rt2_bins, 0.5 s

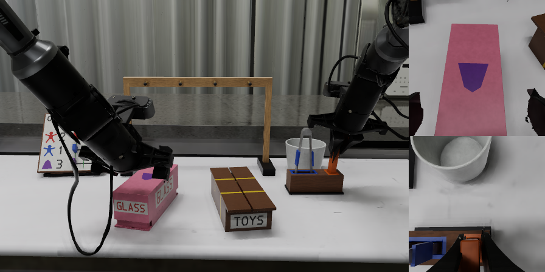R 516 -312 96, 51 12 -85, 6 -99 -10, 12. L 359 74 94, 75 -15 -64, -19 -98 0, 88. Camera -271 -71 323, 97 5 -25, 5 -100 0

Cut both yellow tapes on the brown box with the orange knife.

0 125 132 125 115 116 127 255 128 128 128 128 128 128 30
